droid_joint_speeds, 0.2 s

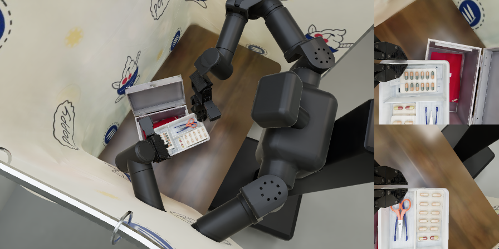R joints -101 -43 110 -133 -22 37 59, 296 -37 186, -14 16 -98, 68 73 2, 8. L joints -79 49 -76 -102 126 81 47, 412 171 183, 14 -14 -98, -69 -72 0, 9. Camera 198 358 1292, 12 -30 -95, -92 -38 0

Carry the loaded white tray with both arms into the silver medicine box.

[0.04, 0.01, -0.04, 0.25, -0.03, -0.02, 0.02, 1.00, -0.14, -0.36, 0.03, 0.40, -1.09, 0.22, -1.18, 1.00]
